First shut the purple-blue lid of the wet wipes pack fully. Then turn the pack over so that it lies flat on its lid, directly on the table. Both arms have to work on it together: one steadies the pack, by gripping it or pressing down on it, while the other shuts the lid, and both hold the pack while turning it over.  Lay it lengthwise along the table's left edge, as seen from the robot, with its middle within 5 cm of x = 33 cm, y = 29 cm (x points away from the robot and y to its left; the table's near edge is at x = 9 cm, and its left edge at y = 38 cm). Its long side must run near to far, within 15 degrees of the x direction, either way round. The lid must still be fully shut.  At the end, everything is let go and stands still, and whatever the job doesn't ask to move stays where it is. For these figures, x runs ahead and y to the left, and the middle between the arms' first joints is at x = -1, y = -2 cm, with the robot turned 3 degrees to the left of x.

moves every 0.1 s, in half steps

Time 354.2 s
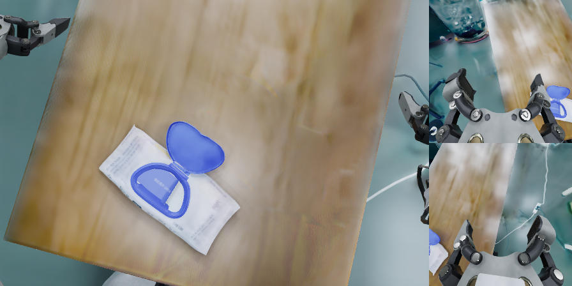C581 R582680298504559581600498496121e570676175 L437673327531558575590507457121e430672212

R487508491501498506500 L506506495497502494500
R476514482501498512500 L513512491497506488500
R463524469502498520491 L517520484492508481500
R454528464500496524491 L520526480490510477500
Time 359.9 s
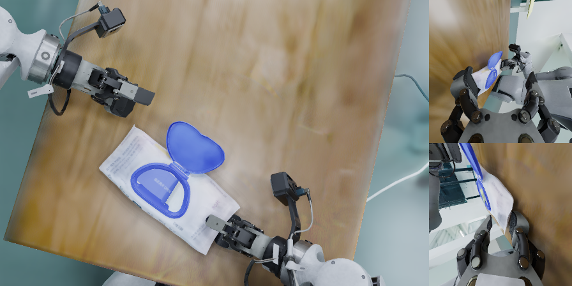C581 R500731252421548538543588479039e547670155 L473709299585542468538409483102e406646252

R498514500500500500479 L512510495e499492508
R504510498500500500475 L511508493e499490510
R506506501500500500485 L509510493
R506502501500500500483 L512508497
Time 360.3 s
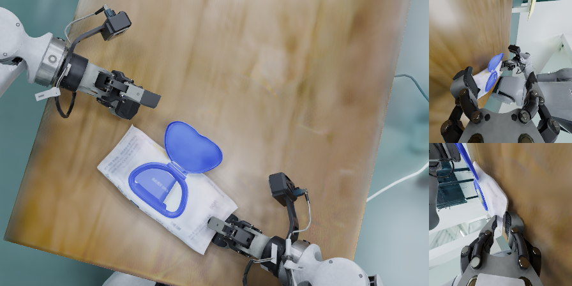C581 R500733252421548538543588479017e547671156 L475710298585543468539410483102e406645253

R506502501500500500484 L514508497
R512500503500494498485 L512508497
R517498504500488498485 L510506497
R519498506502486500490 L508506497e499490508
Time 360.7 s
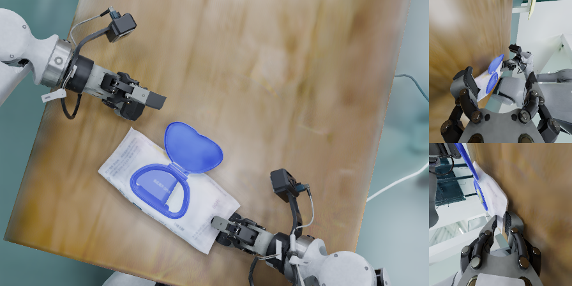C581 R502733253419548533544588481016e550672158 L477712298585542468539409483101e407645254

R513500507502490500490 L506504497e497488510
R513500507500490500490 L502506498
R515500507500488500490 L504504498500498500500
R517500506500488498490 L508504497
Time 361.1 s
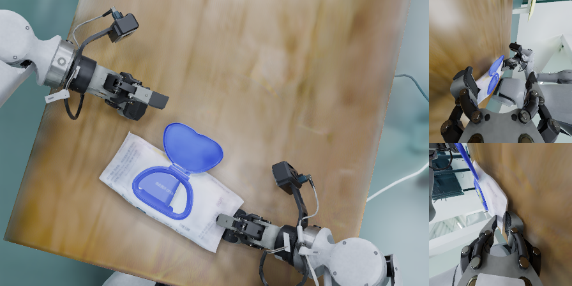C581 R503733253417548528545588484016e553674162 L478712298585542469539410483101e407644255

R511500505502492498490 L505504493
R506502501 L504504496
Re514502501 L504502496
Re512500499 L504502496
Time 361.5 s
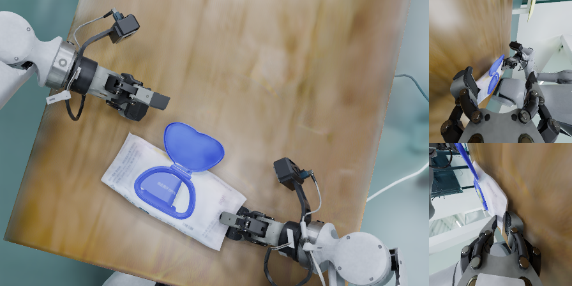C581 R505733254416548525546588486016e555675164 L478712298585542469539409483101e407644255

L502502496
L502502496
L502502496
hold
hold
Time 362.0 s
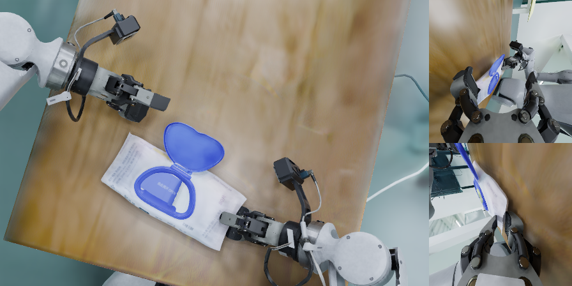C581 R505733254416548525546588486016e555675164 L478713297585542469539409483101e408645254

L510524495
L515546492
L525542486
L530524483
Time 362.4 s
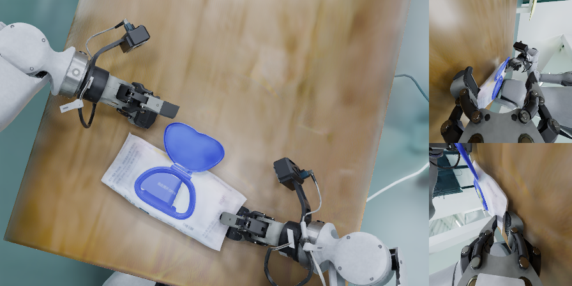C581 R505733254416548525546588486016e556675164 L482719296585542469539409483101e412648255

L544508476
L555500469
L551492467
L541486470
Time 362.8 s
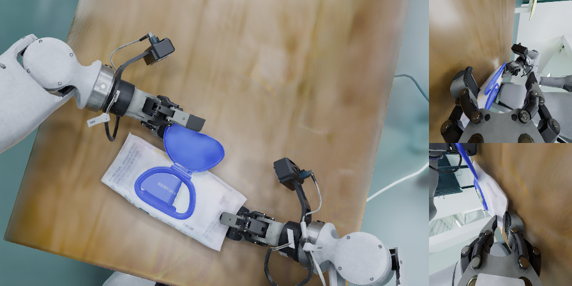C581 R505733254416548525546588486016e556675164 L493719290585542469539409483101e410648253

L524458474
L512430475
L491430469
L478440460
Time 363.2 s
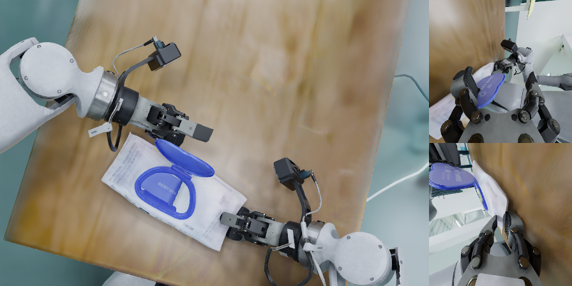C581 R505733254416548525546588486016e556675164 L494708284585542469539409483101e400643249

L467466449
L467478445
L466498441
L466508441
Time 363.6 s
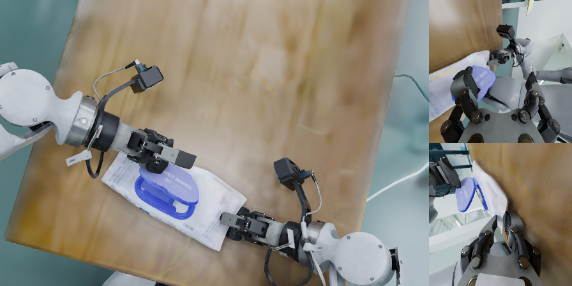C581 R505733254416548525546588486016e556675164 L489704274585542469538409483101e391638244

L467524445
L469532449e481502466
L481522470e490506477
L488522485
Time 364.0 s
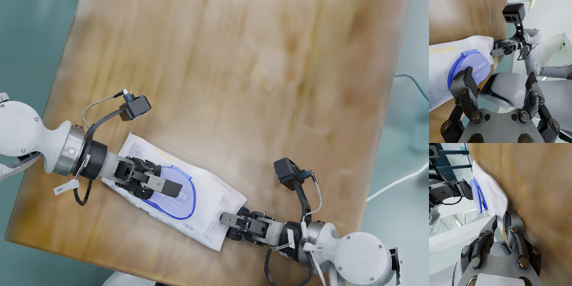C581 R505733254416548525546588486016e556675164 L483709264585542468539409483101e387638238

L491528493
L491532493
L493528495
L496514498
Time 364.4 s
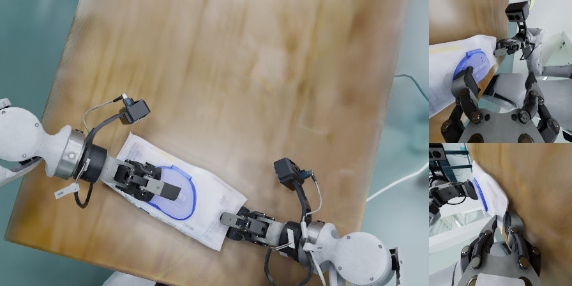C581 R505733254416549525547587486016e556675164 L483713263586541469537409483100e388640238

L494510499
L482488506
L471466513
L477470514
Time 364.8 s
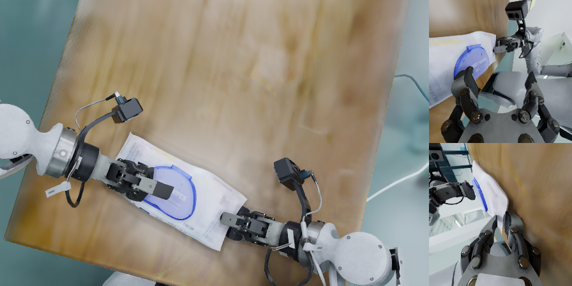C581 R505733254416549525547587486016e556675164 L480711263585542468539409484100e386638237

L493486511
L498498502
hold
L498498504
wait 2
L478500518502502500487
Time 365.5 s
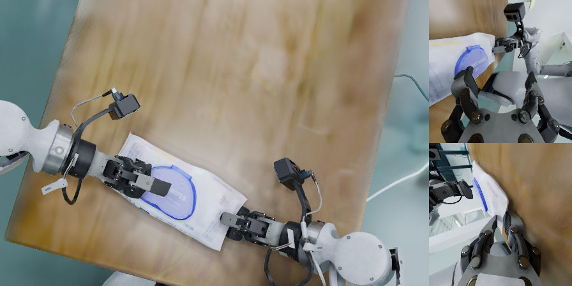C581 R505733254416548525546587486016e556675164 L479709265585542468538409483098e386636238

L455504533504504498487
L444512544506502497482
L446516539504502498489
L449520537502502500485
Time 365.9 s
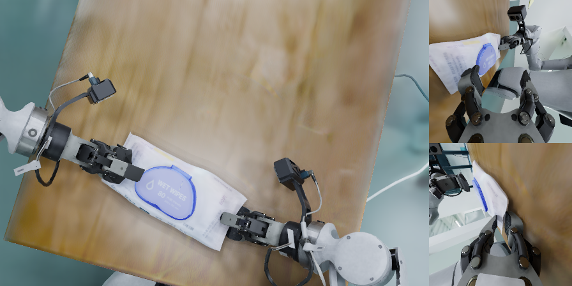C581 R505733254416548525546587486016e556675164 L468711271585541467536409479078e387637239

Re516500500 L450526539504502500490
Re518500500 L451530537504500498488
L453534535500498500492
R500500502 L459544528500498500492
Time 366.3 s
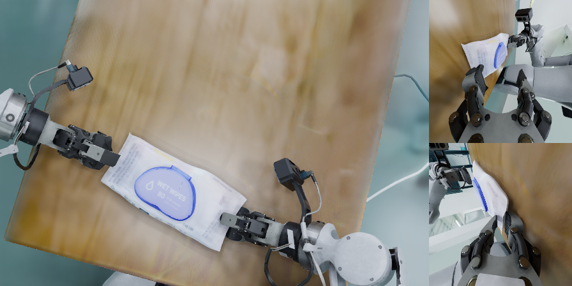C581 R505733254416548525546588486016e557675163 L459716277585541466535409478065e391640242

L464550526500498500495
R500496502503500506490 L483550514
R500492502505500512490 L501544506
R500486502510502517490 L520526494
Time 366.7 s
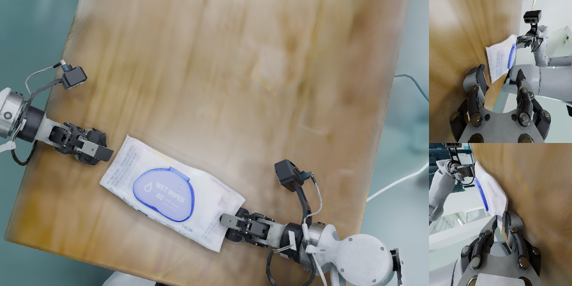C581 R505733254414545525543589488015e558675164 L454725280585541467535409478061e400647245

R500482504512502521490 L527512487
R500486504508502517490e518502504 L534504479
R502492504505502510488e520502504 L534502475
R501494506504500504490 L522500480
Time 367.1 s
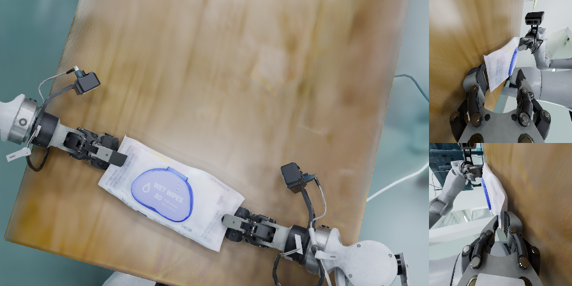C581 R505730254410534528533594493011e560675164 L460727278585542468536409478061e399647244

R498494504502500504490 L522498480
R496494504502500504490 L526496481
R498494502 L528494481
R498496502 L521496486
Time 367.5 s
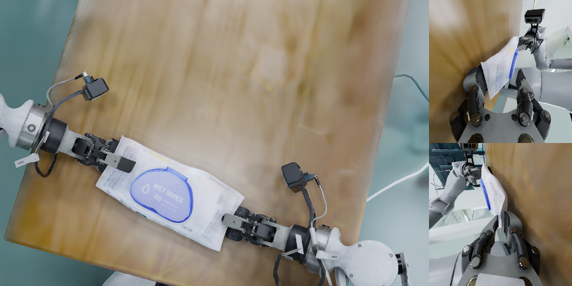C581 R505730254410533529532594494011e561675164 L463726276585542468536409478061e397647243

R498496502500500504490 L517496488500502498493
R498496502 L521496488500502498493
R498496504 L523494488500502498494
R498496502502500502490 L515492490500502496460
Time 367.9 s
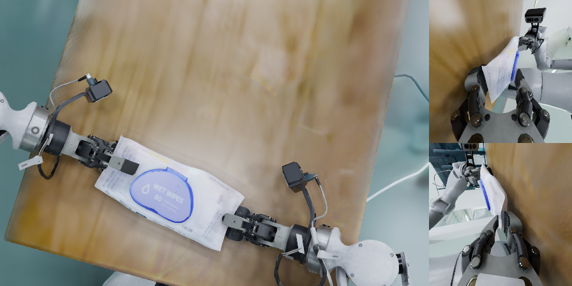C581 R505730254409531528531595494011e561675165 L465726275585542468537410477050e396646242

R498496502e512500499 L508494495500502496460
R498496502e512500499 L508496495498502498460
R496496502 L506500495498502500463
R498496502 L508500495500500498464
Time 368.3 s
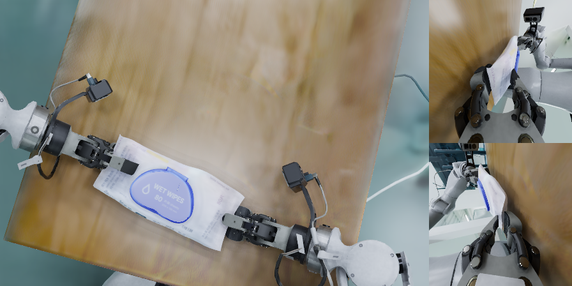C581 R505730254409531528531595494011e562675165 L465725275585542467536409478036e396646242

R498496502 L508500495500500498464
R498496502 L508500495
R498496502 L508500495
R498496502 L508500495
R498496502 L508500495
R498496502 L508500495
R498496502 L508500495
R498496502 L508500495
R498496502 L508500495
R498496502 L508500495
R515476509500494498491 L520480494498494500490
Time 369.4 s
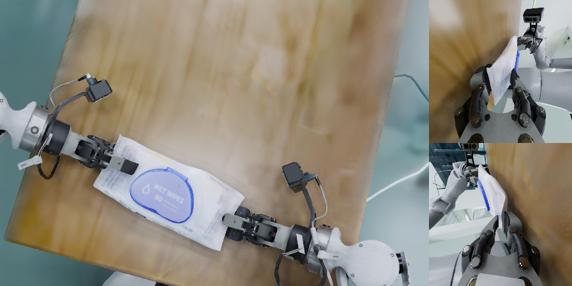C581 R506730254409532528531595494011e563675165 L465725275585542468536409478036e395645242

R532456515497488494491 L531458493500488500490
R540442522497486488491 L537446492502488498490
R540442522496486484491 L537446490500488498490
R540444520502488482491e572494521 L537446490506490495490
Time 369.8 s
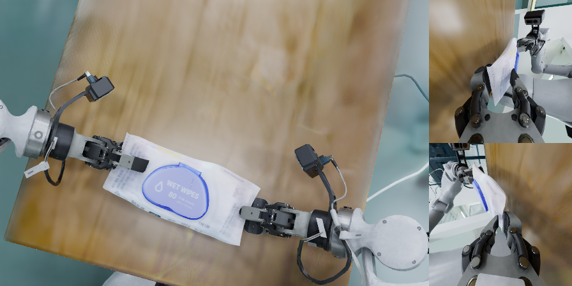C581 R512722256410539519539592492010e568675168 L470717275587542476539410481035e388640238

R538444520508490479491e582488518 L537446490511492493490
R531448513520492478491 L535450489521498490490
R527450511532494481491 L533452491529500487490
R521458508537496486491 L527460489533502487490e485494473
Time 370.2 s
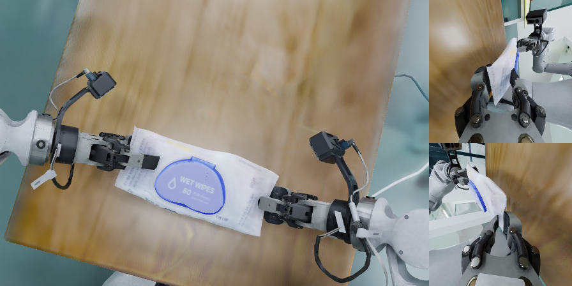C581 R519712260416550520552585505010e580673168 L476707275591540487534411469035e383634235

R517464504537498488491e535480468 L523466488535502487490e489500473
R510468503537500488491e529480463 L519472488535502487490
R508472501537500488491 L517476488535504487490
R506474499537500490491 L517480490533504487490
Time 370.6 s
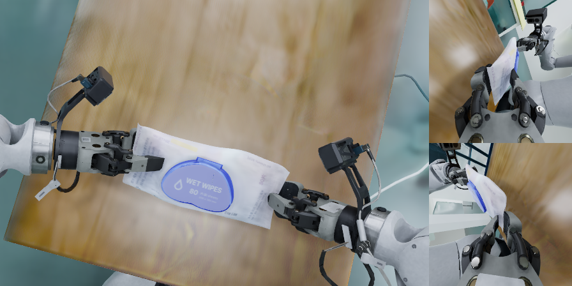C581 R523706262421551535561574529010e584670161 L479700275595533498526422443035e381634230

R506474499537500490491 L517480490533504487490
R504474500537500490491 L515482490535504487490
R504474500537500490491 L515482492535504487490
R504474500537500490491 L515482492535502487490
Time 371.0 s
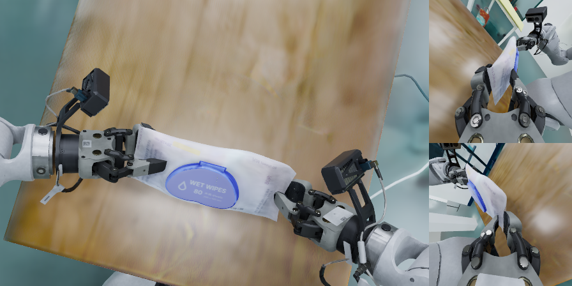C581 R525701263426546549567557547010e584667154 L481697275597524503518438424034e381636227

R502474500537500490491 L515482492535502487490
R502474500537500490491 L513482493535502487490
R500474500537500492491 L512482495535502487490
R500474500535498493491 L512482495533502487490
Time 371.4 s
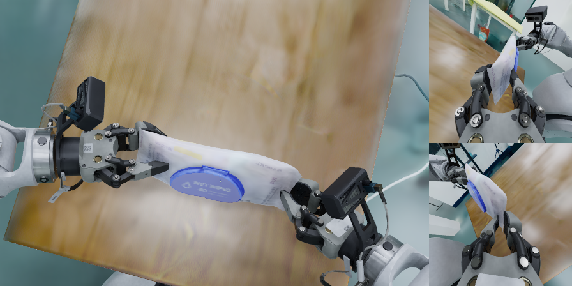C581 R527698264430538561572536559010e582664148 L482694275599514507513459410034e382640223

R500474500535498493491 L512482495533502485490
R500474502537498492491 L512482497535504485490
R498476502537498492491 L512482497535504485490e511512511
R498476502535498493491 L512482497535506485490e510506519
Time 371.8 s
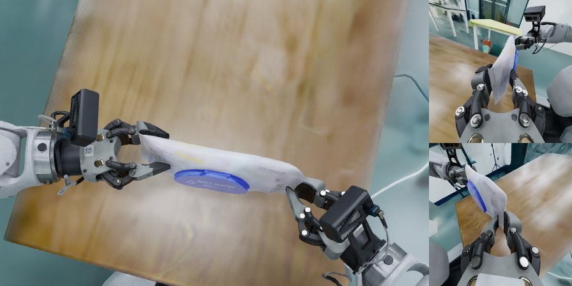C581 R528693266433526569574513567010e580663145 L483691275600503507508483402032e385643222

R498478498535496493491 L512482495535510487490
R498478500535496493491 L512482497535510487490
R498480500535496493491 L512482497535508487490
R498480500535496493491 L512484499535508489490
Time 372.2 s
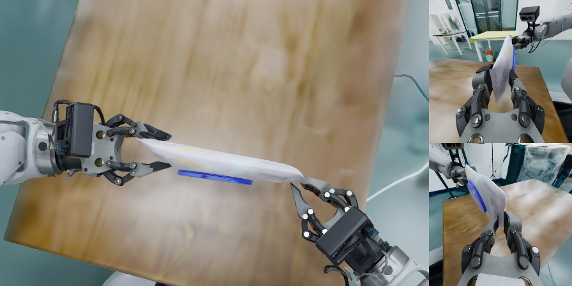C581 R530689267434512574573489567010e581663145 L484688276600494501501509400029e387646226

R498482500535494493491 L512484497535510489490
R498482502537494492491 L512484497535510489490
R498482502537494492491 L512484499535510491490
R498482502535494491491 L512484499535510493490
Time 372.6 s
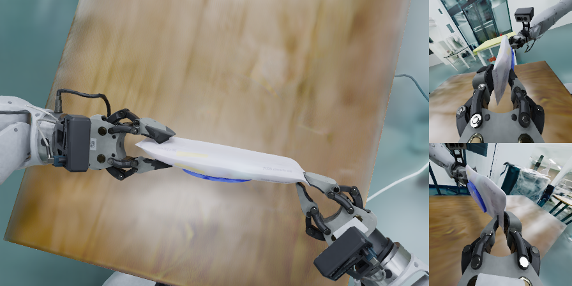C581 R531686268433497574570466563010e584663148 L485686276599489492496534406028e390647229

R498482502535494491491 L512484499535512493490
R498482502535494491491 L512484499537510492490
R498484502537494492491 L512484499538510494490
R498484502537494492491 L512484499538510494490
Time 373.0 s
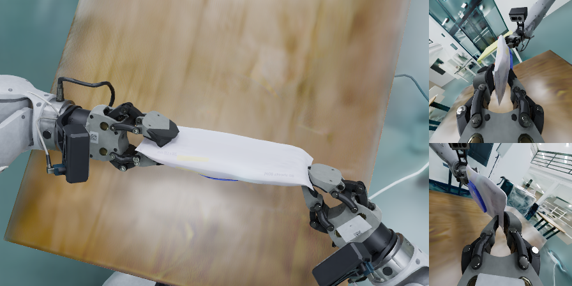C581 R532682269431482570566446552010e586665153 L486683277598490482492559420026e392648233

R500484504535494491491 L512484499536508495490
R500484504537494490491 L512484499536508497490
R500484502537494492491 L512484499538508496490
R500484504537496492491 L512482499540506496490
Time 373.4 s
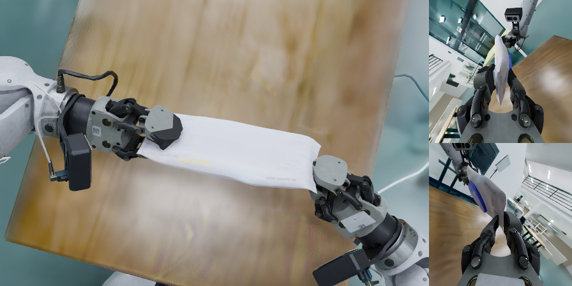C581 R533679271428469562561430536010e587668160 L488681278597494476490578439024e392647235

R501486506537496490491 L512484499538504496490e493484515
R501486506537494490491 L512484499538504496490e493484513
R503486506537494490491 L512486497538504496490
R503486506537494492492 L514486497538504494490
